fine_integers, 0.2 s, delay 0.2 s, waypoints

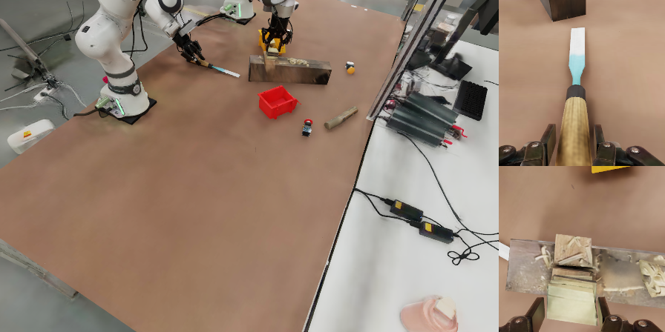R 436 -11 178, -10 5 -99, 81 58 -5, 56. L 68 -84 28, 73 6 -68, 9 -100 0, 41. Camera 848 -1162 870, -23 56 -80, 89 45 6
43610,-1060,17764,-13862,-26914,4,5573,6822,-8393,2782,-28469,-1247,-12502,4050

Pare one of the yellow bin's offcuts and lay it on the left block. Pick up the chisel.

43299,-1168,20401,-14052,-26852,-50,6764,7255,-7979,6220,-28492,-1213,-12474,6825
